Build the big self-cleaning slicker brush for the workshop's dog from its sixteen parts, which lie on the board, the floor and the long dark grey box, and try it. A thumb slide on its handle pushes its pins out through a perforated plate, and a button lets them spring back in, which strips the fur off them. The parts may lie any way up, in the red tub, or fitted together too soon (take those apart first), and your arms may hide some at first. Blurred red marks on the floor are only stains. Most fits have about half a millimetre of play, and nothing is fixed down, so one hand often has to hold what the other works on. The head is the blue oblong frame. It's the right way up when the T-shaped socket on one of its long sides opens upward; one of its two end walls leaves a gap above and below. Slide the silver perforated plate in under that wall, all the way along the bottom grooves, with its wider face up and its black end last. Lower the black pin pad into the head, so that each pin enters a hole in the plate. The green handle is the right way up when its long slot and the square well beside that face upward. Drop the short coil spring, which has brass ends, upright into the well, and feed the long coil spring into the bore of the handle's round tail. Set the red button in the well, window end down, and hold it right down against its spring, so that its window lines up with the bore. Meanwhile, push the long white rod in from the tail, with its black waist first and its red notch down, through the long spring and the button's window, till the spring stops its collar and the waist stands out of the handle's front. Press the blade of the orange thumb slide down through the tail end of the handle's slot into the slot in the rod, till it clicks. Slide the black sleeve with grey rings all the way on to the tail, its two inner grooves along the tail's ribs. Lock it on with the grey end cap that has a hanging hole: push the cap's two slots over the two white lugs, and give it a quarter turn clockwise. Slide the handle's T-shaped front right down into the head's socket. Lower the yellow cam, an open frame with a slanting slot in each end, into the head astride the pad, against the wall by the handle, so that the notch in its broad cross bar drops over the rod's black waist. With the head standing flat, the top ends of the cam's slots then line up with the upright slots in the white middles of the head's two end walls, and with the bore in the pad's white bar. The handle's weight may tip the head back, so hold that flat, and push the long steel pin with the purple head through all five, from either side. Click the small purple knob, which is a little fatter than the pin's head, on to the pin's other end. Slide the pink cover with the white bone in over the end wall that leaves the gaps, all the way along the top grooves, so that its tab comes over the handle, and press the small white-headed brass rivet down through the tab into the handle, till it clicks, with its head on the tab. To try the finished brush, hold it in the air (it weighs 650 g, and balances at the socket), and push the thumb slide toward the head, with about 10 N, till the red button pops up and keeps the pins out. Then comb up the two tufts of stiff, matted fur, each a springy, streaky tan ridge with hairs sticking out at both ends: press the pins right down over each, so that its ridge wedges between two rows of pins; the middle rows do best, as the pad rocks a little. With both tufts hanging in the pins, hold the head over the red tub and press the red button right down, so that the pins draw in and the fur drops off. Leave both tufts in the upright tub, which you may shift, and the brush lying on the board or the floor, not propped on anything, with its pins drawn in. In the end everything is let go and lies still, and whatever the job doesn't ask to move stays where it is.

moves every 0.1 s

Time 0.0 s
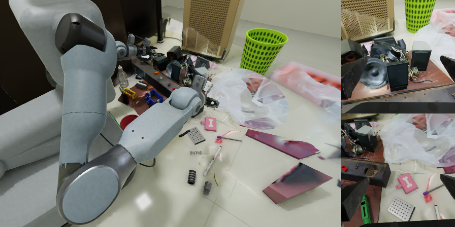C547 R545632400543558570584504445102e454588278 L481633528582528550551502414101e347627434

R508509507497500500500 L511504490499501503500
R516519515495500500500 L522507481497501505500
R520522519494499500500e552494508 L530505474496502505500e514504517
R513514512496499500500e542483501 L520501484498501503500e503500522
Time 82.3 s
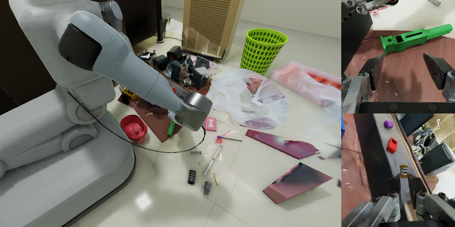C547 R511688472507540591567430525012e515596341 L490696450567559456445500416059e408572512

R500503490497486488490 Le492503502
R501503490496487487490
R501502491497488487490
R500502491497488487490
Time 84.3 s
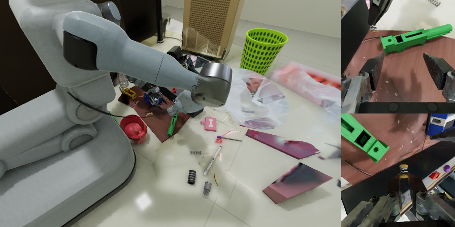C547 R502695452491572569441441555012e527573344 L490696450567559456445500416059e405574512

R495500492498490485490
R495501491498490485490
R494500493499490485490
R493501492498490485490
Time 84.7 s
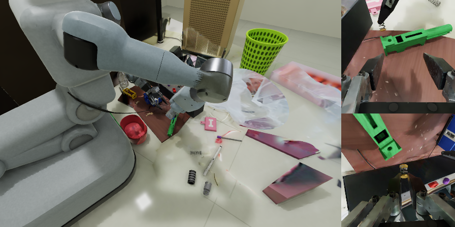C547 R502697449498575566424456548012e528571346 L490696450567559456445500416059e405574512

R493501492499491485490
R493500492500491485490
R492502490499490485490
R492502491500490484490
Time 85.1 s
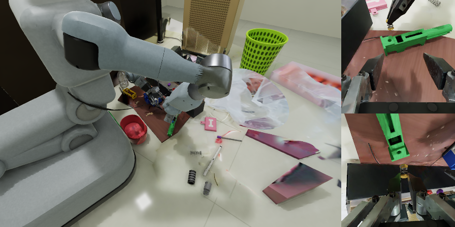C547 R500699444509575566408480535012e528570350 L490696450567559456445500416059e405574512

R493502491501491484490e499505506
R492505489500491485490e498508504
R492509492500494492490
R493510496500497498490
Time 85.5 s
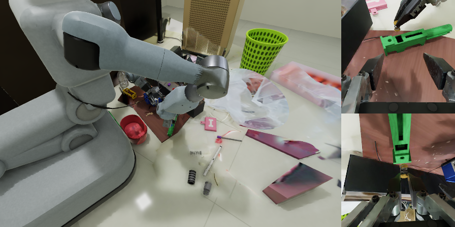C547 R499701440515572567403496525012e528572352 L490696450567559456445500416059e405574512

R498509498
R499508499500500498490 Le495502501
R498508499 Le495502501
R497508499500499499490
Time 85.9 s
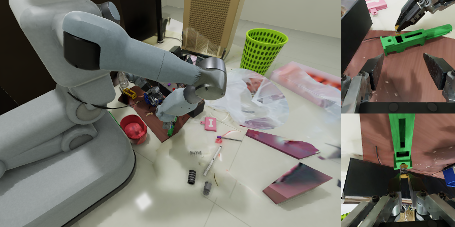C547 R499704440516572567403499524012e527575353 L490696450567559456445500416059e403574513

R499506499
R499503500e498505496
R498501501e498504495
hold
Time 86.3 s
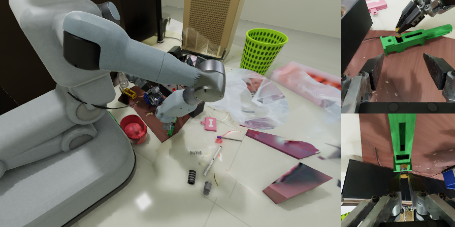C547 R499705440516572568403500523012e526576353 L490696450567559456445500416059e403574513

hold
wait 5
R500503499
R500506498
R500506498
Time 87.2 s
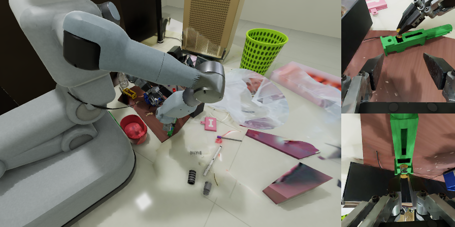C547 R499707439516572567403500524012e526577352 L490696450567559456445500416059e403574513

R499506500
R499503501
R498501501
R499499502
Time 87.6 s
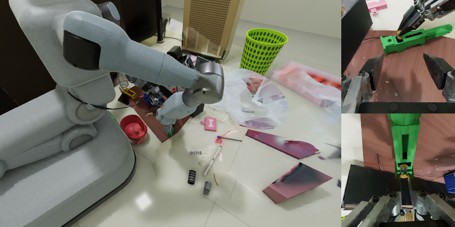C547 R499708439516572567403500524012e526578352 L490696450567559456445500416059e403574513

R499500502
R499500502
R498499502
R498499502
R498499502
R498499502
R498499502
R498499502
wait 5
R500501500
R500503500
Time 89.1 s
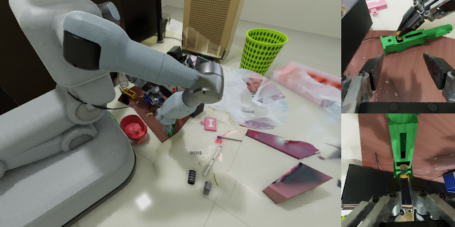C547 R498708439516572568403499523012e526578353 L490696450567559456445500416059e403574513

R500505500
R501505499
R501505500
R501505500
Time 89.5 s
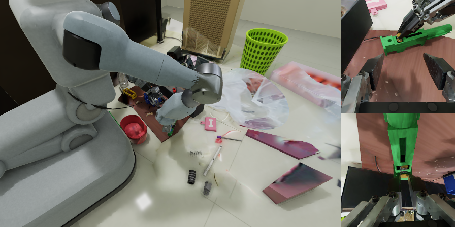C547 R498710439516572568403499523012e525579353 L490696450567559456445500416059e403574513

R501505500e497506494
R501505499e497506493
R502504498
R502502498
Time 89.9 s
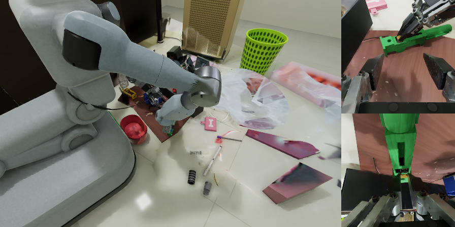C547 R498711440516572568403499523012e524581352 L490696450567559456445500416059e403574513

R502501498
R502501498
R502501498
R502501498
R502501499
hold
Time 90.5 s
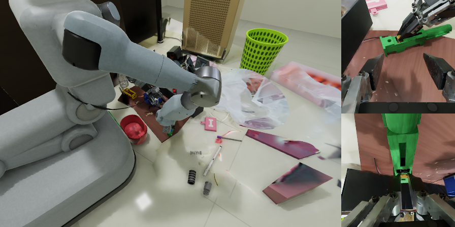C547 R498711439516572568403499523012e524581352 L490696450567559456445500416059e403574513

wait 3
R500500499500500500515
R500500499500500500515
R499500500500500500512
hold
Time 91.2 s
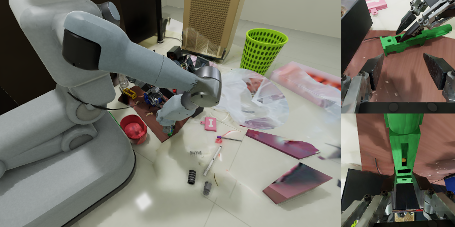C547 R499711439516572568403499523025e524581352 L490696450567559456445500416059e403574513

hold
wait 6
R497488496499498500500
R495475492499497500500
R500477509497495500500
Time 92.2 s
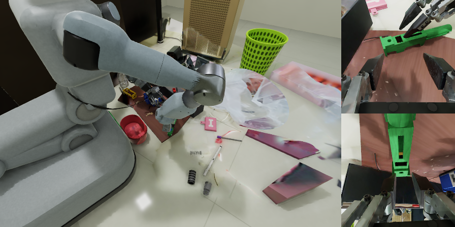C547 R497707437513574566402500520025e526577351 L490696450567559456445500416059e403574513

R501486527496493500500
R504486540497493499500
R506488538496493499500
R507487538496493500500
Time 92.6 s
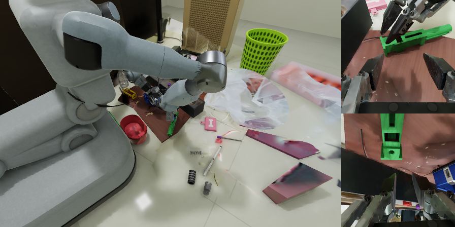C547 R496702450506578562400500509025e528571359 L490696450567559456445500416059e403574513

R508487538496493499500e501490521
R508488539497493499500e500491522
R506488539497493500500
R508488538496493499500
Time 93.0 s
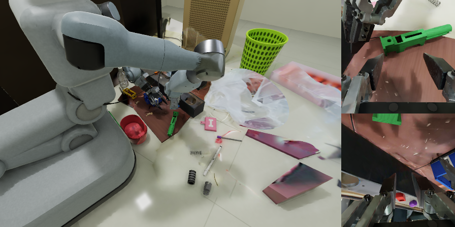C547 R496698464498582557400500498025e527568370 L490696450567559456445500416059e403574513

R509488538496493499500
R508488538496493499500
R509489535497494498500
R508491524498496499500
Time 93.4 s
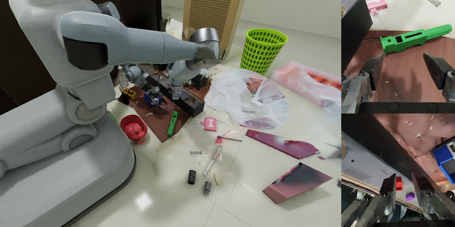C547 R497694477493585552401500487025e525564381 L490696450567559456445500416059e403574513

R507493518498497499500
R506495517498497499500e496500510
R504494519499497500500e496502509
R505495515499498500500
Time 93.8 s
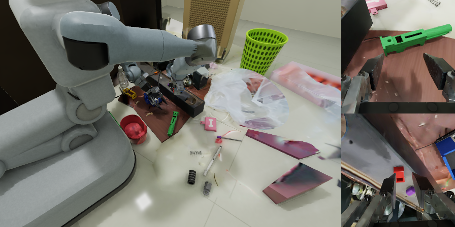C547 R498692483491587549402499483025e524564386 L490696450567559456445500416059e403574513

R504497511
R504497510499499499500
R504496509499499500500
R504496509499499500500e498503502
